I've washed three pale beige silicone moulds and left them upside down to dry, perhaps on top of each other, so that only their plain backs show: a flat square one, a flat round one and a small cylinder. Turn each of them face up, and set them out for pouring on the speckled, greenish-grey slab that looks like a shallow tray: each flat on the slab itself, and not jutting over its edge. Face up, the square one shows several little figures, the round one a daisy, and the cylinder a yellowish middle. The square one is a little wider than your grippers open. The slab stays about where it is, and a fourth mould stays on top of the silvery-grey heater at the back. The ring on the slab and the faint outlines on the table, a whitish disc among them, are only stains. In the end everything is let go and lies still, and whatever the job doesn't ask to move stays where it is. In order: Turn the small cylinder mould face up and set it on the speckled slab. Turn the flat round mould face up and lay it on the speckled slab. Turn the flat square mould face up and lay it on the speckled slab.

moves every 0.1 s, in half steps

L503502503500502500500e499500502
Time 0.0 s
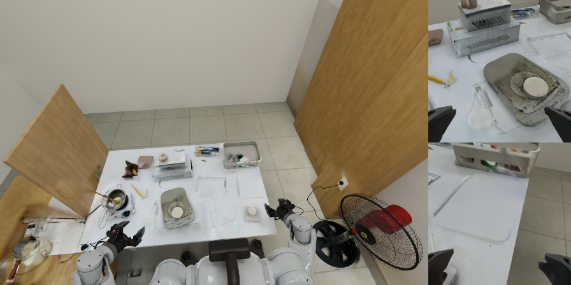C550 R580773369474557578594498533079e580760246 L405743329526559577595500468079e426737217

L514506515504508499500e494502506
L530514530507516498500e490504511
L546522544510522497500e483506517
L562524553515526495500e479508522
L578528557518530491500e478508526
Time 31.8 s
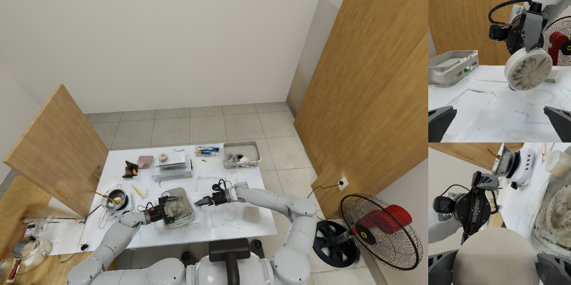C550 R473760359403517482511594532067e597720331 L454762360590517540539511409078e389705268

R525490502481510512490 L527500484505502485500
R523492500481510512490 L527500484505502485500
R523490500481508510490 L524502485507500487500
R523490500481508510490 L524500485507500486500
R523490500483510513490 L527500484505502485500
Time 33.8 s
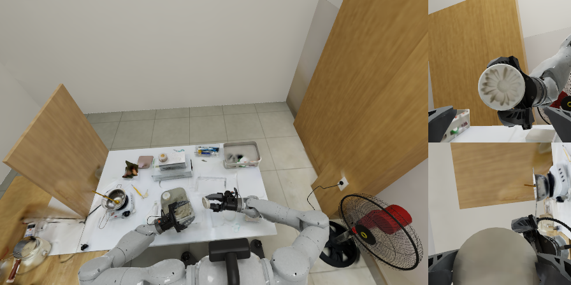C550 R485749359402483506482597483067e608725320 L469753351590476538542515410078e391715272

hold
L514498503e501506503
L546492514497502497500e506522506
L581482524497504497500e513542511
L589474531e518552510
L574472532505498498500e517548506
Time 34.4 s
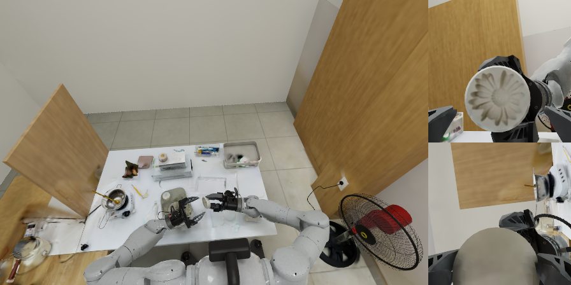C550 R485749359402483506482597483067e608725320 L484751357590477537541513410078e393721273

L545478522504496499500e514534503
L518488508e505514498
L504496501
hold
hold
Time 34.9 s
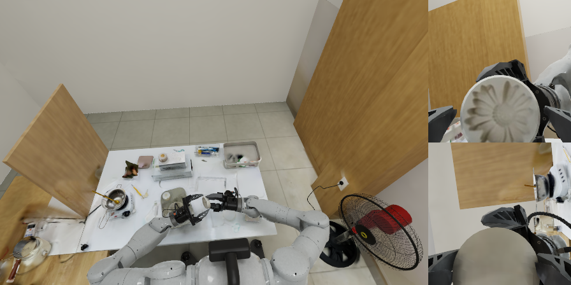C550 R485749359402483506482597483067e608725320 L487749359590476538542514410078e395725273

hold
L502500501501500498460
L502500501500500500460
L500500500500500500460
L498500499500500500460
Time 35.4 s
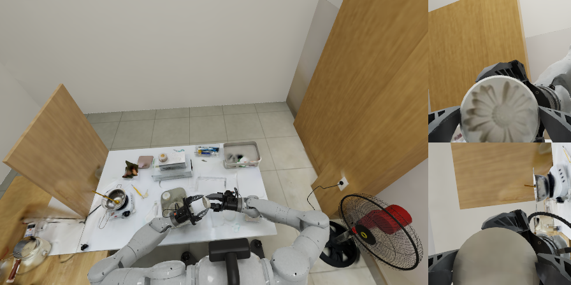C550 R485749359402483506482597483067e608725320 L488749359589476538542514410064e395725274

L498500499500500500460
hold
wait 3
R498500499500500500514
R500500500500500500514
R500500500500500500511
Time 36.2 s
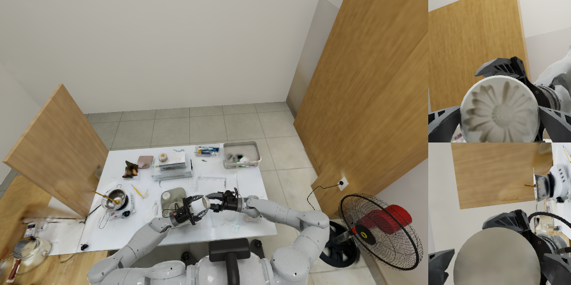C550 R485749359402483506482597483078e609725319 L488749359589476538542514410064e395725273

hold
hold
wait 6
R530504498
R558508497
R555514500
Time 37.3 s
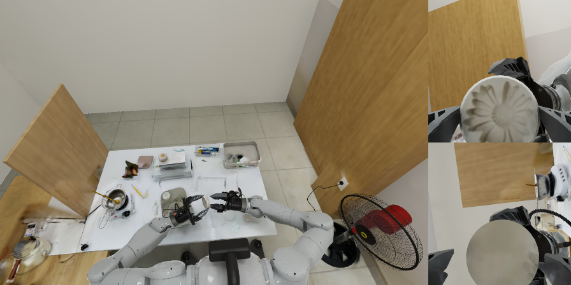C550 R492749359402482505481597484079e612723317 L488749359589476538542514410064e395725273

R555520500500502489494
R565522497502500484494
R559518500501500485500
R556520503501500479489
R563526501504500472489
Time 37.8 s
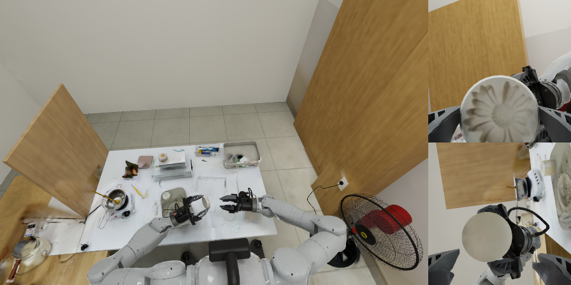C550 R506755359400497505496599484066e619716310 L488749359589476538542514410064e395725273

R559520506504500476494
R558522503502500475489
R564526504502500471489
R560520504503500473494
R558520503504500476489
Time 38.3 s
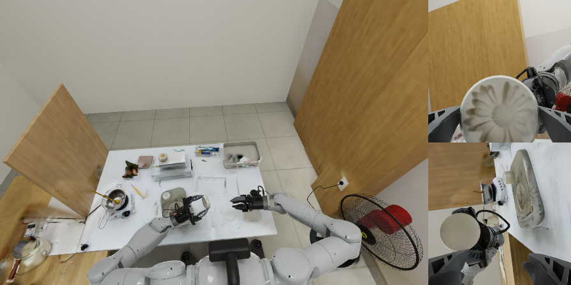C550 R521761359402520505520597486050e625709303 L488749359589476538542514410064e395725273

R565524502504500472489
R560522504502500475494
R558518503502500475489
R564526504504500472489
R559518506504500476494
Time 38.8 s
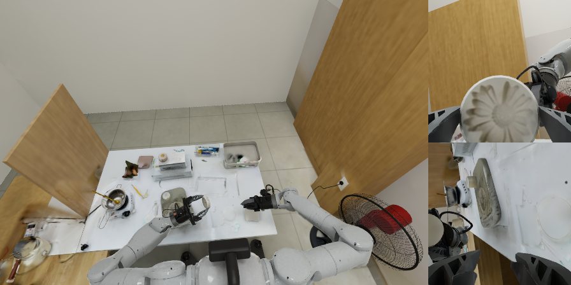C550 R537767359410543504542590488032e629704296 L488749359589476538542514410064e395725273

R560520504502500475489
R566524504504500472489
R559520506502500475494
R559518506502500475489
R561520507503500473489
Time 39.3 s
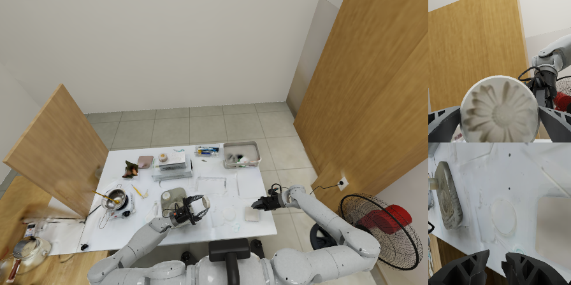C550 R552774360422563504562578490015e630701292 L488749359589476538542514410064e395725273

R557518505504500476494
R533508503503500486500
R527508503501500490489
R529510502502500488489
R531510502500500487500
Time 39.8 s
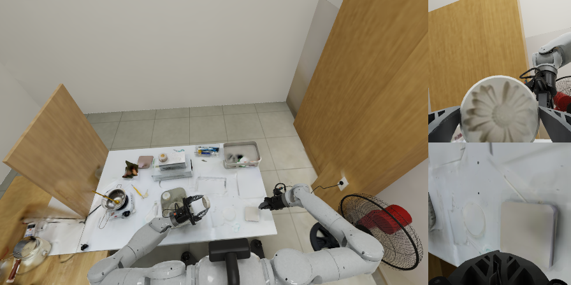C550 R561777360432573505572569492000e631700290 L488749359589476538542514410064e395725273

R525506502501500490500
R520506503501500492500
R518506502501500492500
R514504503
R512502502501500496500
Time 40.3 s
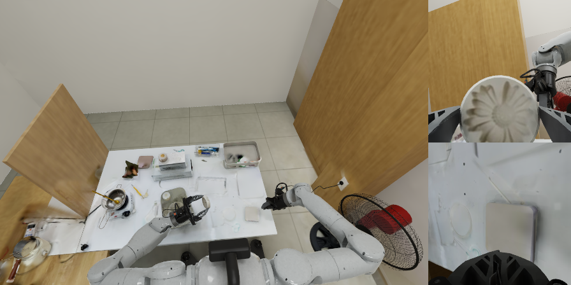C550 R565778361436577505576564492000e631700289 L488749359589476538542514410064e395725273

R513504500502500494500
R513504500
R511502500499500496500
R508502501
R504500501
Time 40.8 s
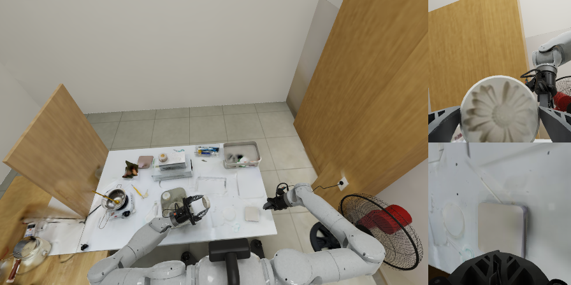C550 R567779361438579505578562492000e631700289 L488749359589476538542514410064e395725274

hold
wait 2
L501504503499502502490e501500503
L506516506497504509490e501500509
L511532512493506519490e501496515
L512546515493510527490e501494522
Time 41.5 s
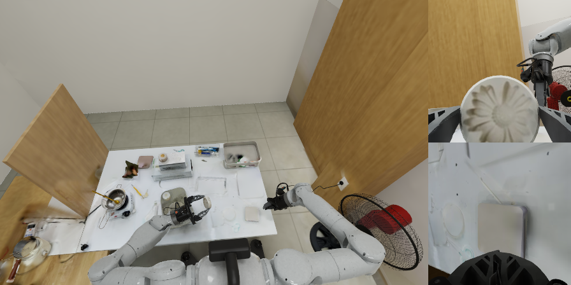C550 R567779361439579505578562492000e631700289 L489754360593486535537514408064e395725276

L506558519490512535490e500492530
L497566527486512540490e501488534
L487570531484512545490e501484539
L472572537482510551490e503478541
L453568543481506553490e503472541
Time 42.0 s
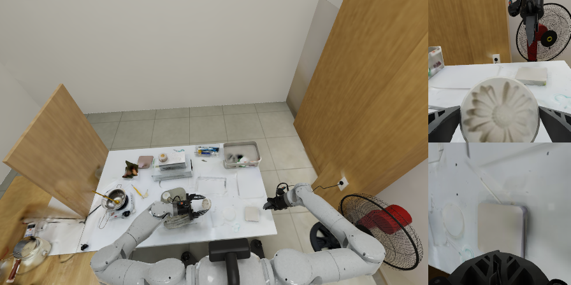C550 R567779361439579505578562492000e631700289 L487771365594524525522511403064e395722284

L435560547481500553490e501468540
L420550548481496555490e501464539
L407534548480492552490e502460537
L400516550481488548490e503460533
L397504547484484545490e503460529
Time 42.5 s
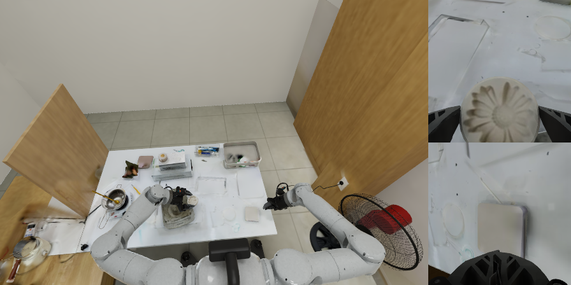C550 R567779361439579505578562492000e631700289 L463784377567572518525501403064e396712294

L403492542486482540490e503460522
L410484534488482534490e502464520
L425480527491484526490e502470513
L444482521493488519490e501478509
L466488513496492511490e502486507
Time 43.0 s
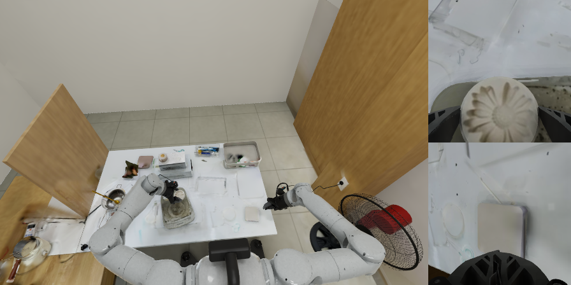C550 R567779361439579505578562492000e631700289 L445782383546587518537499407064e396705297

L485494505500496506490e499494502
L496500501
hold
hold
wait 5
L495510502
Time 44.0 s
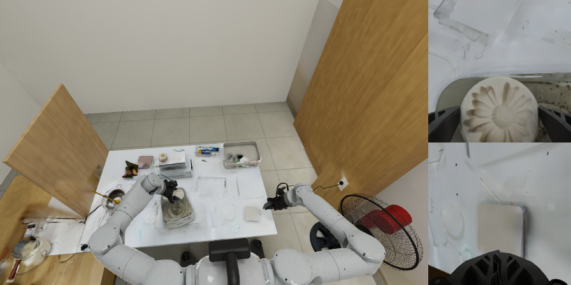C550 R567779361439579505578562492000e631700289 L443781384543588518538500408064e397704298

L492522504
L492528504
L493530502
L492530504
L492530504
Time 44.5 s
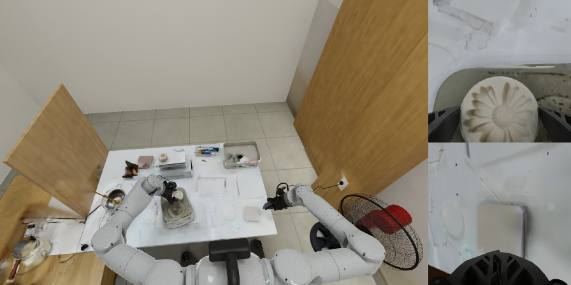C550 R567779361439579505578562492000e631700289 L441788385543588518539500408064e397706299

L495528502
L498526499
L501516498
L503512499
L502512501
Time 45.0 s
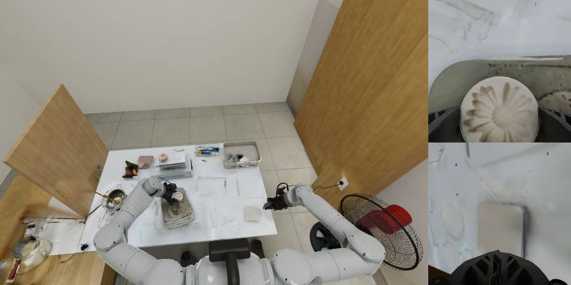C550 R567779361439579505578562492000e631700289 L441792386543588518539500408064e398708300

L502508501498500499515
L502504501498500499515
L502502501501502498512
hold
hold
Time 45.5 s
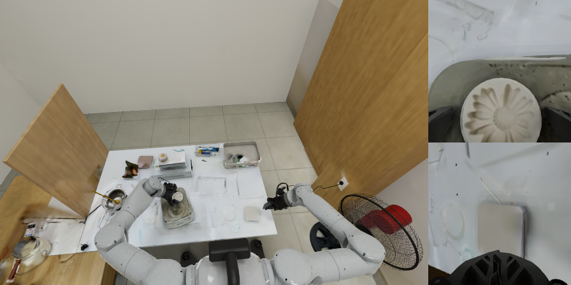C550 R567779361439579505578562492000e631700289 L441793386543588518538501407077e398708300

hold
hold
L495490496
L491478495
L488472498
L488470498
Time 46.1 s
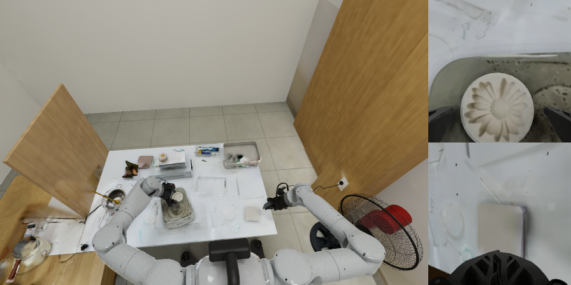C550 R567779361439579505578562492000e631700289 L439790384544588517538499407077e397707299

L486470497
L486470497
L492482499
L497492503
L501496503
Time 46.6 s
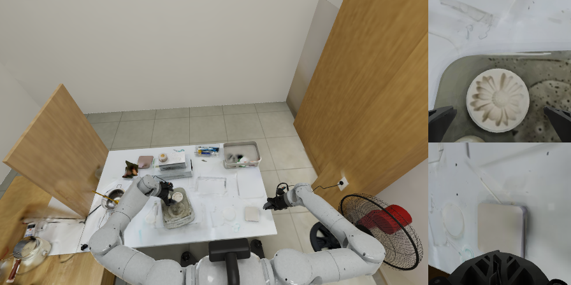C550 R567779361439579505578562492000e631700289 L437785384544588518538500408077e396705296

L501496503
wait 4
L488484498e496494492
L458448487e486482474
L422410475e477470452
L407390463e475468438
L416398460e479474440
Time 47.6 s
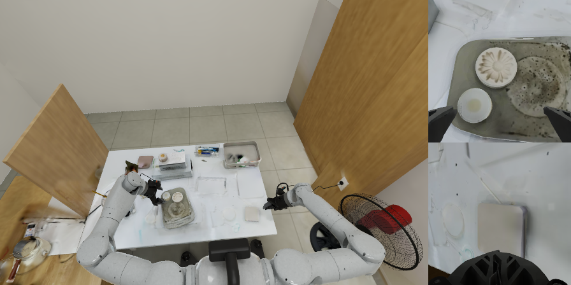C550 R567779361439579505578562492000e631700289 L422768377544588517538499407077e392700288

L447432471e487484457
L479470488e496494482
L497494497
hold
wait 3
R481512519
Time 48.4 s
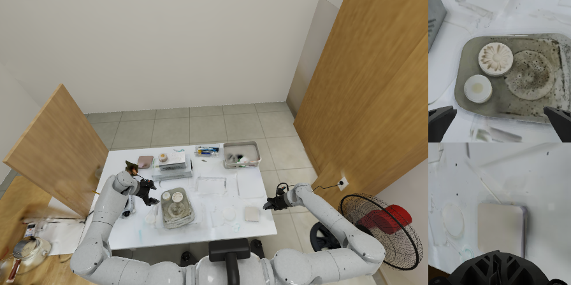C550 R567779362439579506578562492000e630700290 L418762374544588518538500407077e391698283

R460526537500498500500
R454528535
R455530533500496500500
R453534539
R454530535498496499500
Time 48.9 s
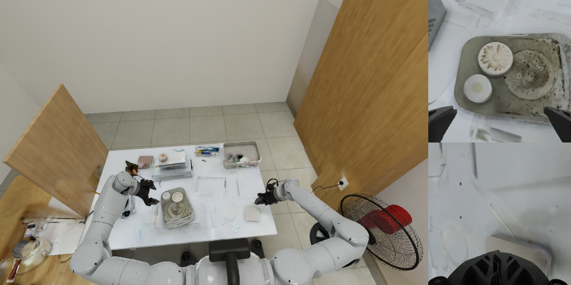C550 R556786372439579505579561494000e626704303 L418762374544588518538500407077e391698283

R464542525
R471554524499498502500
R482552509
R494540500e486504521
R498528493e493496514
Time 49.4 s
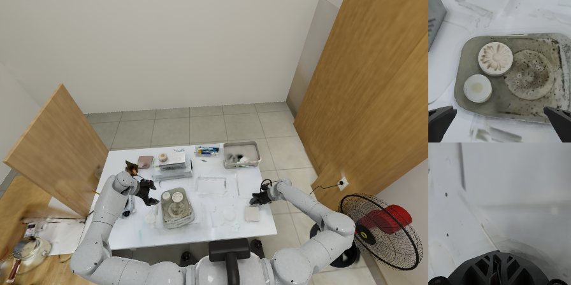C550 R552796375438578504578562495000e622708310 L418762374544588518538500407077e391698283

R498520493
R497510480
R494506462
R497504442
R497504431
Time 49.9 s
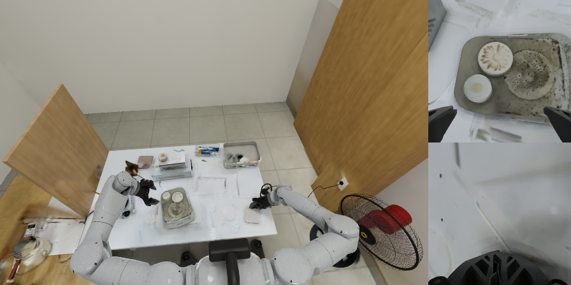C550 R551798368438578505578562495000e624706306 L418762374544588518538500407077e391698283

R495504422
R496504420
R495504422
R495504424
R496504439
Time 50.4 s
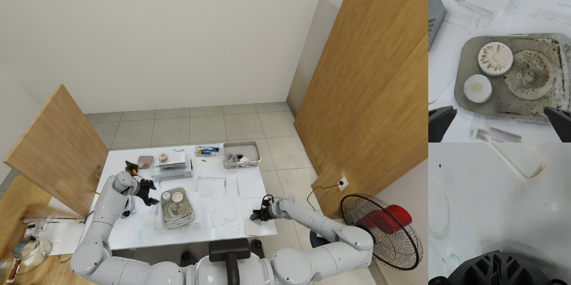C550 R550797350438578505578562495000e629704295 L418762374544588518538500407077e391698283

R498506451
R500494481
R501484498
R498472506500498500516
R499466504500500500516
